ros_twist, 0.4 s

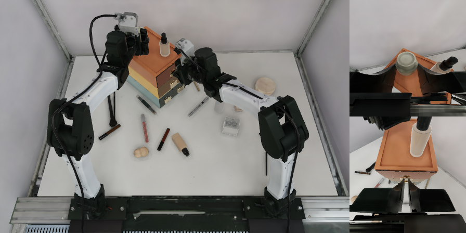R 467 25 200, 65 68 -34, 73 -69 1, 10. L 575 163 278, 97 -24 -10, -24 -97 0, 60. Camera -173 7 949, 51 3 -86, 0 -100 -3

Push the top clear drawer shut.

right_twist: {linear: {x: 0.001, y: 0.000, z: -0.001}, angular: {x: -0.01, y: -0.01, z: 0.00}}
right_gripper: {position: 0.009}
left_twist: {linear: {x: 0.000, y: 0.000, z: 0.000}, angular: {x: 0.00, y: 0.00, z: 0.00}}
left_gripper: {position: 0.045}
